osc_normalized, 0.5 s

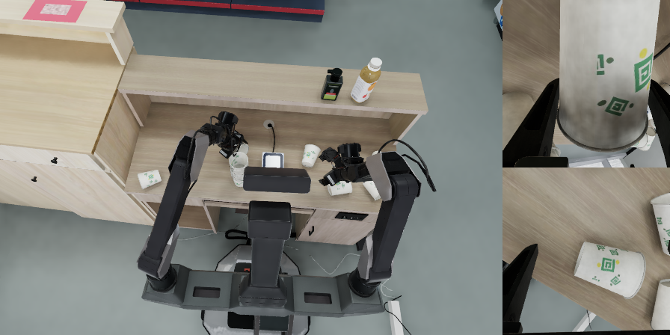R 373 -272 128, 44 13 -89, 58 -79 17, 106. L 494 98 86, 24 -41 -88, 68 -58 45, 66. Camera -142 45 1158, 46 0 -89, 2 -100 1

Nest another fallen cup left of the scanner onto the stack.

[0.000, 0.000, 0.000, 0.000, 0.000, 0.000, -1.00, -0.089, 0.086, 0.468, -0.455, 0.170, 0.244, -0.05]
